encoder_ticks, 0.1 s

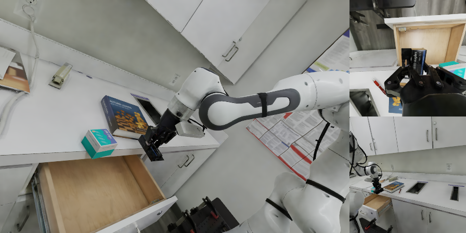R joints 31 6 -1 -132 0 137 34, 451 260 72, -1 0 -100, 9 100 -1, 40. Camera 167 750 404, 48 -83 -30, -59 -56 58
2396,2120,2041,549,2050,3612,2431,40

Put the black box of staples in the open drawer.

2422,2144,2068,483,2044,3707,2448,0
